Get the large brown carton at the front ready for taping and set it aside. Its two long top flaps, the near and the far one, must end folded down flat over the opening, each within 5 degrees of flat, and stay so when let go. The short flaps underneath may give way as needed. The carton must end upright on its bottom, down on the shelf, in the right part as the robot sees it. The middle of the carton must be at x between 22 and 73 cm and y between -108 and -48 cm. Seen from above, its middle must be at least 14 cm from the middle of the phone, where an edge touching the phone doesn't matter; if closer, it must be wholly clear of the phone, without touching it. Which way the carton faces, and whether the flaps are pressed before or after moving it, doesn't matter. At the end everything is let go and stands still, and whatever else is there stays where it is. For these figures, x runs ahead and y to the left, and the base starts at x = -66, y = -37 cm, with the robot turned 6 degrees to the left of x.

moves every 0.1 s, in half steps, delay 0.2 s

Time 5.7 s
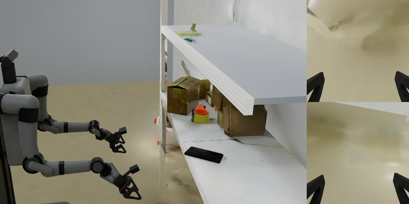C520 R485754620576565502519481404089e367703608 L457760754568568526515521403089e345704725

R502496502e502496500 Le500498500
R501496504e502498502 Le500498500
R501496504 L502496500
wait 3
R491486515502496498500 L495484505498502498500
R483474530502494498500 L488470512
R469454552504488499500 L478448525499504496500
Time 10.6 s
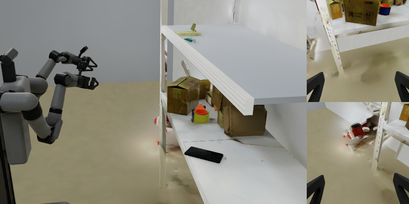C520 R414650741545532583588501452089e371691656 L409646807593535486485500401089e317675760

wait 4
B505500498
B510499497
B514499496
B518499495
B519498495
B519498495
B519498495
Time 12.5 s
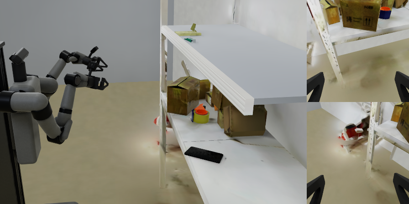C520 R429650740548532582586501449089e383691655 L426646806592535483482500402089e333675761

B519498495
B519498495
B519498495
B519498494
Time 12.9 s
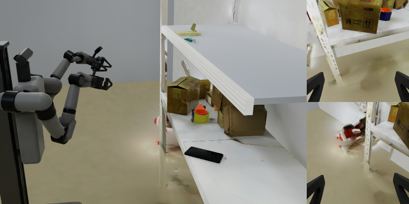C520 R435650739549532581586501448089e388691655 L432646806592535482481500402089e339675762

B519498495
B519498495
B519498495
B519498495
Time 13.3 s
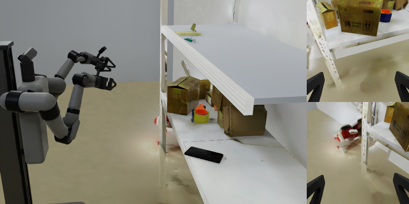C520 R441650739550532581585501447089e393691655 L439646805592535481480500402089e345675762

B519498495
B519498495
B519498495
B519498495
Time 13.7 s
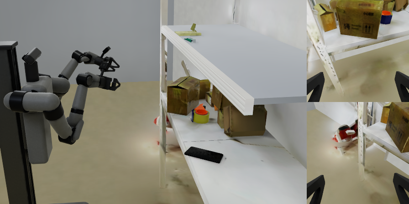C520 R446650738550532580584501446089e397691655 L445646804592535480479500402089e350675762

B519499495
B519499495
B519499495
B519498495
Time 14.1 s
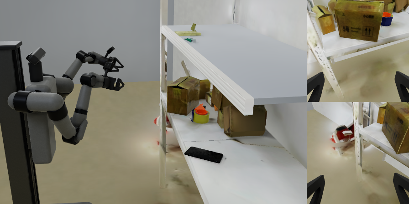C520 R451650737551532579584501446089e402691654 L451646803592535479478500402089e356675762

B519498495
B519498495
B519498495
B519498495
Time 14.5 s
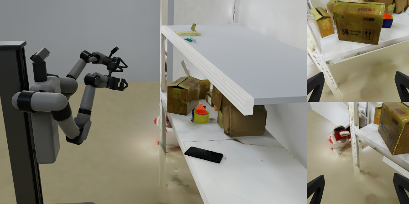C520 R457650736552532579583501445089e407691654 L458646802591535478477500403089e362675762

B519498495
B519498495
B519498495
B519498495
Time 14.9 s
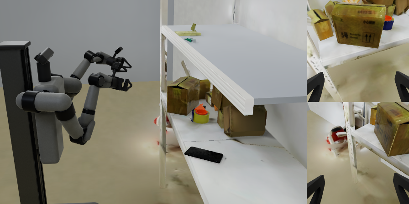C520 R463650735553532578583501444089e411691654 L464646801591535477476500403089e368675762

B519499495
B519499495
B519499495
B519498495
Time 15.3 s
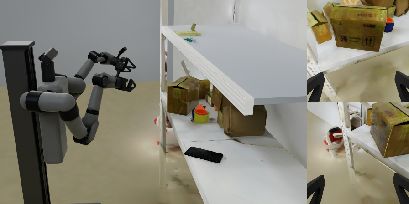C520 R468650734554532578582501443089e416691653 L470646800591535476475500403089e374675762

B519498494
B519498495
B519498495
B519498495
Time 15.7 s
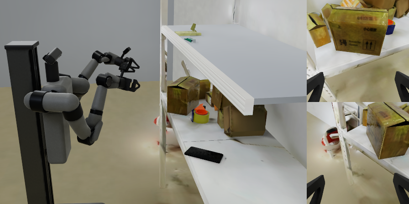C520 R474650733555532577581501442089e421691653 L477646799590535475474500404089e380675762

B519498495
B519498495
B519498495
B519499495
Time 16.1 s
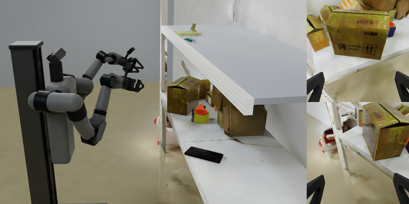C520 R479650732556532577581501441089e426691652 L483646798590535474473500404089e386675762

B519499495
B519499495
B519498495
B519498495
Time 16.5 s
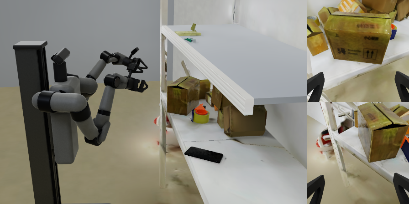C520 R485650730556532576580501440089e430691651 L489646796590535473472500404089e392675762

B519498495
B519498495
B519498495
B519498494
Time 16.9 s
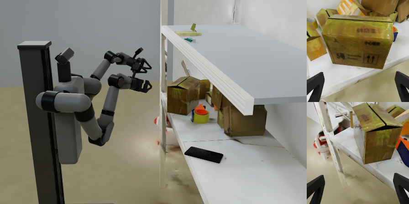C520 R491650729557532575579501439089e435691650 L496646795590535472470500404089e398675762

B519498495
B519499495
B519499495
B519499495
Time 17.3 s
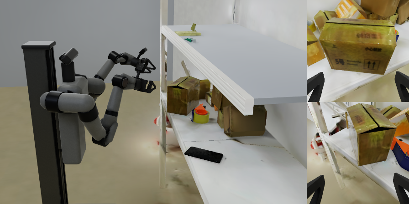C520 R496650727558532575579501438089e440691650 L502646793589535471469500405089e404675761

B520498495
B520498495
B520498495
B519498495
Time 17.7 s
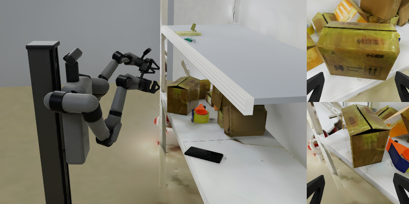C520 R502650726559532574578501438089e444691649 L508646792589535470468500405089e409675761

B514499496
B509499498
hold
hold
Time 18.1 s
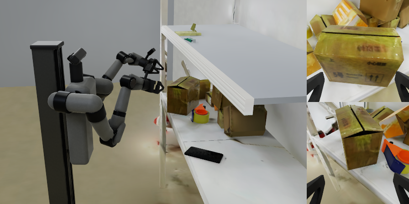C520 R507650725560532573577501437089e448691648 L514646791589535469467500405089e415675760

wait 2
L528502497502494504500
L556506495502488510500
L574508491502484514500
L574500491504484512500
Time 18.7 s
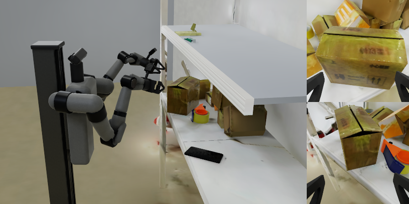C520 R507650725560532573577501437089e449691648 L518647791589536472470499405089e417674761

L572498493506484512500
L544498499504488508500
L542496501504488508500
L558504505502482512500
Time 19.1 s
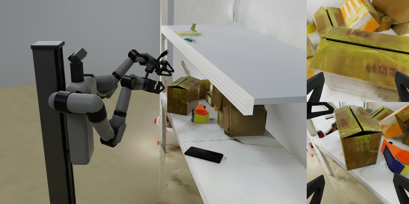C520 R507650725560532573577501437089e449691648 L532649788587544481479499402089e427669763

L572510495502482514500
L544492501502488506500
L540498501502488506500
L552518505502482512500
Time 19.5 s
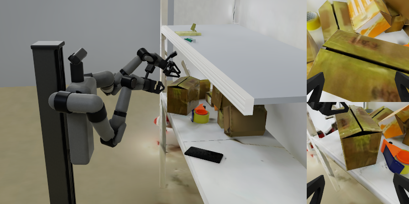C520 R508650725560532573577501437089e449691648 L543651787585551490488499401089e436664763

L544536495500490508500
L520532500
L506536508
L500548506
